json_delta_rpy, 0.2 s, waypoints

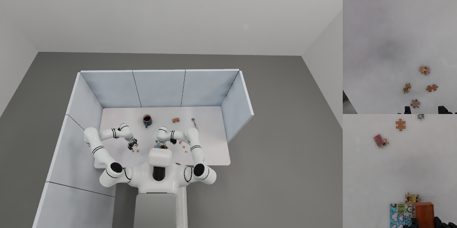R 291 -10 57, 0 0 -100, -100 3 0, 28. L 292 233 103, 0 0 -100, 87 -50 0, 49. Camera -163 -49 1430, 50 -2 -87, 0 -100 2

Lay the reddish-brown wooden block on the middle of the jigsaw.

{"right": {"position": {"x": 27.5, "y": 34.3, "z": 0.1}, "rotation": {"roll": 0.0, "pitch": 0.0, "yaw": -2.4}, "grip": 0.35}, "left": {"position": {"x": 0.1, "y": 0.0, "z": 0.1}, "grip": 0.80}}
